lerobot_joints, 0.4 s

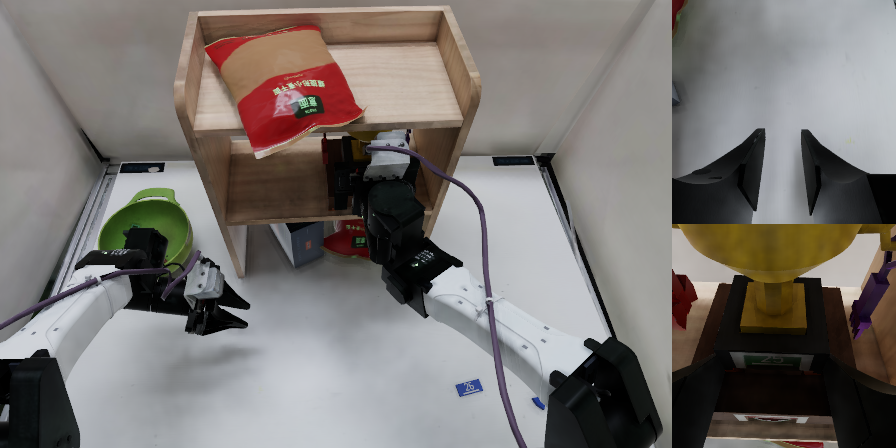R joints 35 101 77 19 30 3, 485 -57 276, 99 10 -7, 10 -100 0, 78. L joints 0 95 63 -56 70 88, 287 161 134, 2 -94 -34, -100 -3 1, 29. Camera 0 11 831, 56 -2 -83, -1 -100 2
{"right_j1.pos": 35.5, "right_j2.pos": 101.2, "right_j3.pos": 77.2, "right_j4.pos": 19.3, "right_j5.pos": 29.8, "right_j6.pos": 2.7, "right_grip.pos": 88, "left_j1.pos": 0.3, "left_j2.pos": 95.1, "left_j3.pos": 62.7, "left_j4.pos": -56.2, "left_j5.pos": 70.1, "left_j6.pos": 87.6, "left_grip.pos": 33}

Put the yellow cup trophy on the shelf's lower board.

{"right_j1.pos": 35.5, "right_j2.pos": 101.3, "right_j3.pos": 77.3, "right_j4.pos": 19.6, "right_j5.pos": 29.7, "right_j6.pos": 2.6, "right_grip.pos": 48, "left_j1.pos": 0.3, "left_j2.pos": 95.1, "left_j3.pos": 62.7, "left_j4.pos": -56.2, "left_j5.pos": 70.1, "left_j6.pos": 87.6, "left_grip.pos": 34}
